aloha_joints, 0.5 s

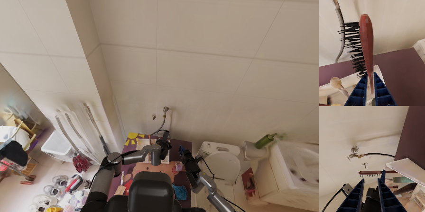R joints -5 -62 21 -126 7 27 69, 480 -200 206, 91 32 -26, -29 3 -96, 26. L joints -81 19 -76 -72 25 53 14, 573 -101 130, 75 -26 -61, -31 -95 2, 11. Camera -69 -50 1229, 68 2 -73, 6 -100 3
[-1.412, 0.335, -1.322, -1.264, 0.432, 0.928, 0.249, 0.11, -0.088, -1.085, 0.372, -2.195, 0.117, 0.478, 1.198, 0.26]

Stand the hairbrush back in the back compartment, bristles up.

[-1.387, 0.318, -1.336, -1.243, 0.400, 0.911, 0.231, 0.26, -0.088, -1.084, 0.372, -2.195, 0.117, 0.478, 1.198, 0.26]
